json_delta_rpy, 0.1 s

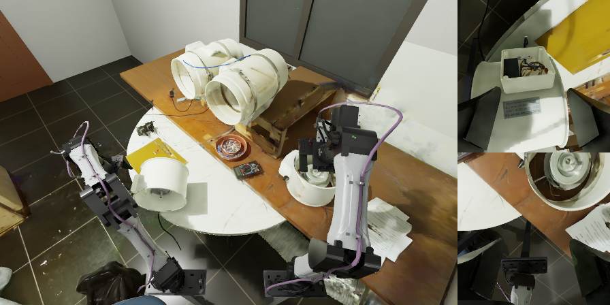R 275 -261 323, 50 -3 -87, -3 -100 2, 87. L 348 449 151, 18 -11 -98, 98 9 17, 87. Camera -125 6 889, 64 2 -77, 2 -100 -2

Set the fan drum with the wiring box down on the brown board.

{}
